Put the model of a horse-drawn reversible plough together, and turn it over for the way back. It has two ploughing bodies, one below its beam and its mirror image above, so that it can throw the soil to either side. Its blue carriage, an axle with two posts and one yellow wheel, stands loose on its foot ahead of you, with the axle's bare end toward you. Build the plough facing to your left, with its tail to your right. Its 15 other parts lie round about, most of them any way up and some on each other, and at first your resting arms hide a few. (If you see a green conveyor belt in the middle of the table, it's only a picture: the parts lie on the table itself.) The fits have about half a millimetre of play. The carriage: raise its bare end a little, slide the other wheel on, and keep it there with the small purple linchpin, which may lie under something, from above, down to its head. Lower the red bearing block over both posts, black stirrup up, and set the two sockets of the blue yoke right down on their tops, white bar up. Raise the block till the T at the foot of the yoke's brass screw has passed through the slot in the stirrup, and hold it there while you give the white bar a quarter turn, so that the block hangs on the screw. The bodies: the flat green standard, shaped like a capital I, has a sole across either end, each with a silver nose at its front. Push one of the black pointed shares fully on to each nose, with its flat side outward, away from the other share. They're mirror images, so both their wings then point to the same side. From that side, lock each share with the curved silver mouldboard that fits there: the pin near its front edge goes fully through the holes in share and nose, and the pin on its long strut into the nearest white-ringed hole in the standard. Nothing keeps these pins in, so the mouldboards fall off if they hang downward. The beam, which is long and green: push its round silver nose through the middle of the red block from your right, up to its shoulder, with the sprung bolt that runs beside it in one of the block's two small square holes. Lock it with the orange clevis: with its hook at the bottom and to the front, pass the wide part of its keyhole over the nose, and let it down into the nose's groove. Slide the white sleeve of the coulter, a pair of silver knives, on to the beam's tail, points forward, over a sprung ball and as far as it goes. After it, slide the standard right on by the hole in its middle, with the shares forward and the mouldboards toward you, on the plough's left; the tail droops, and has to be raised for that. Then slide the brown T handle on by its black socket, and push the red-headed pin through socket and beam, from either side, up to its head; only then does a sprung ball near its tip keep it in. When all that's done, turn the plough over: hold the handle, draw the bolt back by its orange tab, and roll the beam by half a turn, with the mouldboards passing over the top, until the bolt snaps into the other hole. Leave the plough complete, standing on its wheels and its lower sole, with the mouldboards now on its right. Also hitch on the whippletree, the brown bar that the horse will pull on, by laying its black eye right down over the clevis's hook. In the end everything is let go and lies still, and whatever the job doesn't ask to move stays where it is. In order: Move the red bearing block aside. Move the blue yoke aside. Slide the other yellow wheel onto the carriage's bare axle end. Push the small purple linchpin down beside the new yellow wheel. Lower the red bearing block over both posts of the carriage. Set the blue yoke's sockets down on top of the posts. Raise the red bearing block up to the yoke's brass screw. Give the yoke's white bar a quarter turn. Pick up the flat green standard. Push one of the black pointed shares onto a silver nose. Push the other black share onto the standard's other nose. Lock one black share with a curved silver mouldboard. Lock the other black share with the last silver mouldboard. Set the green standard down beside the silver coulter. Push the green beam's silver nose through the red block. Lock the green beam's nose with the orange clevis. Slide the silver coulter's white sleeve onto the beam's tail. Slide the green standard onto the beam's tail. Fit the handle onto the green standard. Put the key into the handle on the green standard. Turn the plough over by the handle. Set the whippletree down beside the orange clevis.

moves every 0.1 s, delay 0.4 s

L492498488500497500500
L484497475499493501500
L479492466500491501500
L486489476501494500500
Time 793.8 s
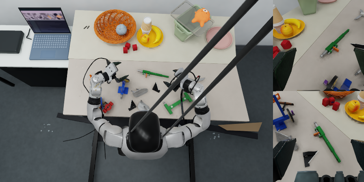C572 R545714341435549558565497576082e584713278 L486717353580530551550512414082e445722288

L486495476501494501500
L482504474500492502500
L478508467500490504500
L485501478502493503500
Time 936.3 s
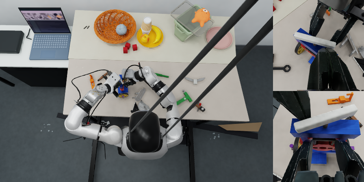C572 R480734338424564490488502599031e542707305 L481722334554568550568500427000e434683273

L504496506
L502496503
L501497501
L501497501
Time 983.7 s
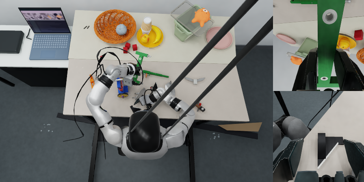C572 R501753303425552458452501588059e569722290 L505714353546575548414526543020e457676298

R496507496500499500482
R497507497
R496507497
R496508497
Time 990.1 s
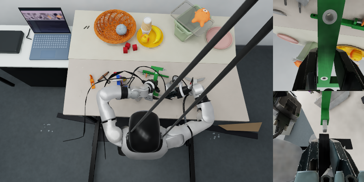C572 R541736317416553487541578547014e584702282 L530732341544567560410529534020e466688306

R497501499
R498501499
R498500499
R498501499
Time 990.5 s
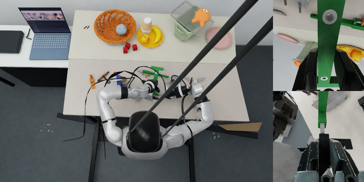C572 R540736318417554489544577547014e584702283 L530732341544567560410529534020e466688306

R498501499
hold
hold
hold
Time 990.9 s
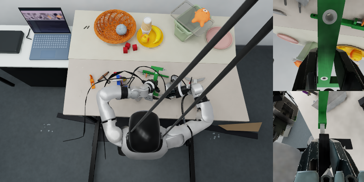C572 R540737318417554489544577547014e584702283 L530732341544567560410529534020e466688306

hold
R500500499
R499500499
R498500500
R498500500
R497501501
R497501501
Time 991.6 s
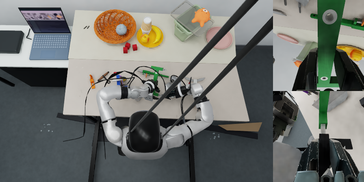C572 R539737318417554488543577547014e584702283 L530732341544567560410529534020e466688306

R497501501
R497500501
R498500501
hold
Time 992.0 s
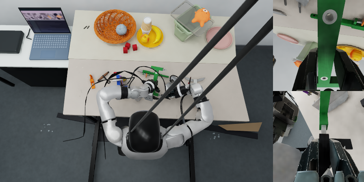C572 R539737318417554488543577547014e584703283 L530732341544567560410529534020e466688306

hold
hold
R497501501
R494501503
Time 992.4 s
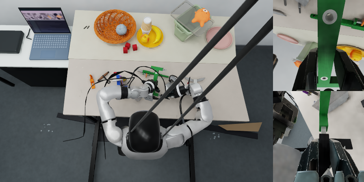C572 R538737318417554488544577547014e583703284 L530732341544567560410529534020e466688306

R494501502
R495501502
R494501503
R495501502
R496501502
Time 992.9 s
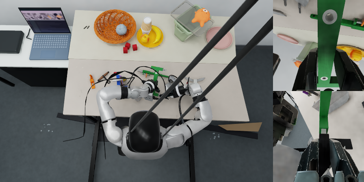C572 R537738319417554488543577547014e583704284 L530732341544567560410528534020e466688306

R497501502
R496501502
R496501502
R497500501
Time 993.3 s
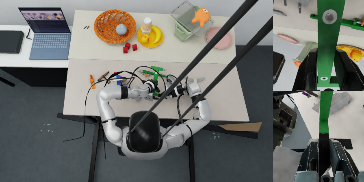C572 R535738319417554488543577547014e582705285 L530732341544567560410528534020e466688306

R497500501 L502499499
R498500500 L502499499
R498500500 L502499499
R500500500 L502499499
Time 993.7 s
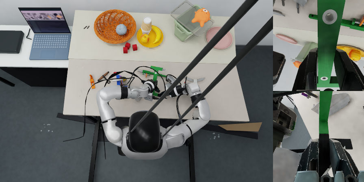C572 R534739320417554488544577546014e582705286 L529732341543568560410528533020e466688306

R500500500500500500490 L502499499
L502499499
L502499499
R499501500 L502499499
R497501501
R496501501
R495501502
R494501502
R494502502
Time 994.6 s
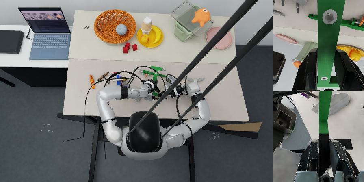C572 R534739320417555488544577546014e582705286 L529732341543568560410528533020e466688306

R495501501 L502499499
R496501501 L502499499
R497501501 L503499499
R497501501 L503498499
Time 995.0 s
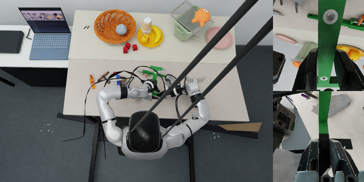C572 R533739320417555488544577545014e581705286 L529732341542568560409527532020e465688305

R497501501 L503498499
R497501501 L503498499
R497501500 L503498499
R497501501 L503498500
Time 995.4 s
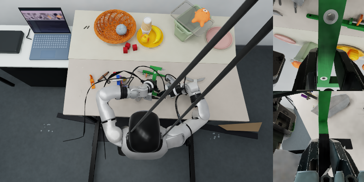C572 R533739320417555488544577545014e581706286 L528732342542568560409527532020e465688305

R496501501 L503498500
R495502501 L503498499
R494502502502499501490 L503498498
R493502502 L504498498
R492502502 L504498499
R492503501501500502490 L505498499
R493502501 L505498498
R494502500 L506497498
R495501500 L506497497500502498490
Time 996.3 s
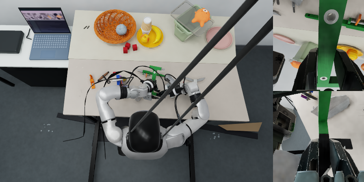C572 R532739321417555489544577546014e581706287 L528732342541568561409527531020e465688305

R495501500 L507497497500502498490
R495501500 L507497497500502498490
R495501500 L507497497500502498490
R495501500 L507497497500502497490
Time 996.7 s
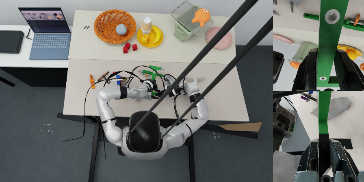C572 R532740321417554490544577545014e581707287 L527733342540568561408526530021e465688305

R495501500 L507497497500502498490
R499500498 L507496497501502498490
R502499497 L507497497501502498490
R502499497 L507496497501502498490
R503499497 L505497498
R504499496 L503498498
R505498496 L503498498
R503500497501499500514
R501500498501499500507
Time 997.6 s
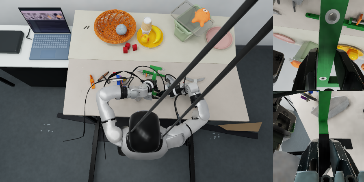C572 R533739321416554490544577546014e581706286 L528732342541568561409528531021e465688305

L498501500
R501501499 L493504503499498502490
R501501499 L494503503
R501501499 L495503503
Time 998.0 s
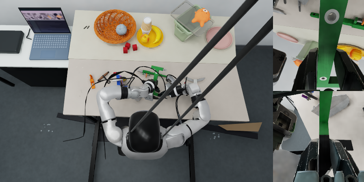C572 R534739320416553490543577547019e582706285 L531731341545566560411530534020e466688306

R502502499 L497503502
R503501498 L498502501
R505500498
R504500498500500499479
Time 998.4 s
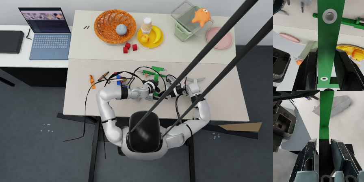C572 R534738320416553490543577547021e582706285 L531731340545566560411529535020e466688306

R503500499500500499479
R501500499499500500487
R501500500499500500487
R501500500499500500487
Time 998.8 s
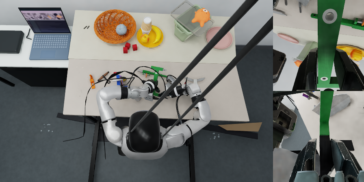C572 R534738320416553490543577547017e582705285 L530732341544567560410529534020e466688306

hold
hold
hold
hold
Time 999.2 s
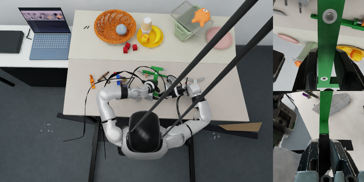C572 R535739319416553489543577547014e582705284 L530732341544567560410529534020e466688306

R498501501
R496502501501500499490
R495502501
R495502501
R496501501
R497501500
R498500500 L502499499
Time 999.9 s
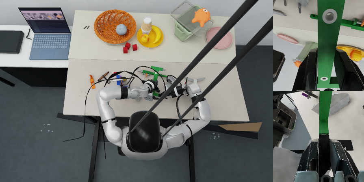C572 R534739320416554489544577547014e582705285 L530732341544567560410529533020e466688306

R498500500 L502498499
R498500500 L502498499
R498500500 L502499499
R498500500 L502499499
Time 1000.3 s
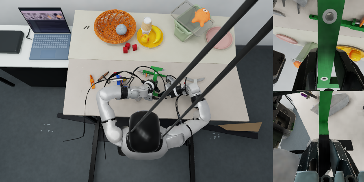C572 R534739320417555489544576547014e582706285 L529732341543568560410528533020e466688306

L502499499
R500500500 L502499499
L502499500
L501499500
hold
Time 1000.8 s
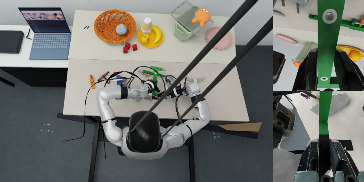C572 R534739320417555490544576547014e582706285 L529732341543568560410528533020e466688306

R499501500 L502499499
R498502501
R496502501
R496502501
R495502501500500499490 L502499499
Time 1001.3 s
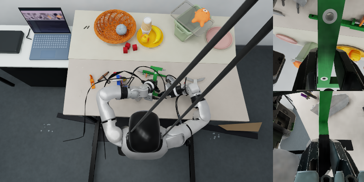C572 R534739320417555490544576547014e582706285 L529732341543568560410528533020e466688306

R495502502 L503498499
R496502501 L503498499
R497501501 L503497499
R497501500 L503497499
R498501500 L504497499
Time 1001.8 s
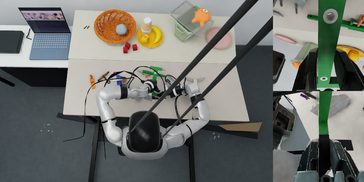C572 R533740320417555490544576547014e582706285 L528733341542568560409528532020e465688306

R498501500 L504497499
R498501500 L504497500
L504497499
L504497499
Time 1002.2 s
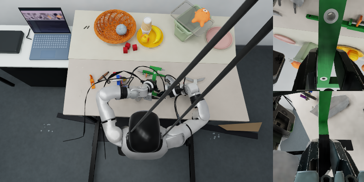C572 R532740320417555490545576547014e581707286 L528733342542568560409527531020e465688305

R498501500 L504497498
R497501501 L504497499
R495502501 L504497499
R494503502 L504497499
R493503502501500500490 L505496499
R493503502 L506496498
R493503502 L507495498501502498490
R494503501 L507495497501502498490
R496502500 L507495497501503498490
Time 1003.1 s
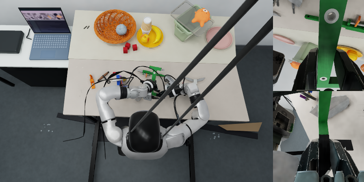C572 R532740321417555490545576547014e581707286 L527733342541568561409527531020e465688305

R497502500 L508495497501503498490
R497502500 L508495496501503498490
R496502499 L508495496501503497490
R497502500 L508495496501503497490
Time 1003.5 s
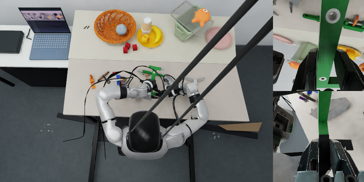C572 R531741321417555491545576547014e581707286 L527733343539569561408526530021e465688305

R497502500 L509495496501503497490
R497502499 L509495496500503498490
R497502500 L509495496500503498490
R497502500501500500517 L509495496500503498490
R497502499500499501517 L509495496501503498490
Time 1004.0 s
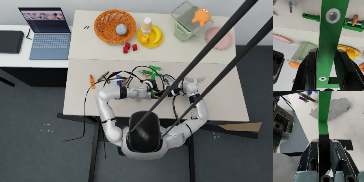C572 R531741321417555491545576547014e580708286 L526733343539568561408526530021e465688305

R497501499500499501513 L507495497501502498490
L493503503500498503490
R503501500 L494504502500498503490
R502501500 L495503502
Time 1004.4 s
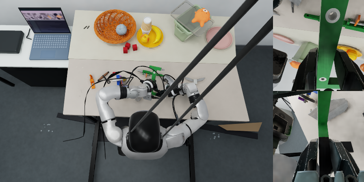C572 R530741322417555492545575547016e580708287 L527733342541568561409527531021e465688305

L497502501
R503498500
R505496501
R515490501
